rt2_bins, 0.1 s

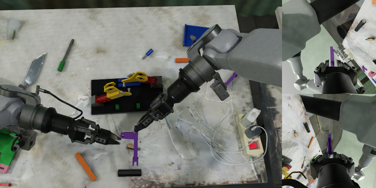R 308 -6 244, -53 75 -40, -55 5 83, 18. L 284 51 226, -30 -94 -14, 56 -5 -83, 29. Camera 119 -7 996, 35 -2 -94, -5 -100 0

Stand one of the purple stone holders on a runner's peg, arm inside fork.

0 128 128 128 128 128 128 255 128 129 128 128 128 128 168
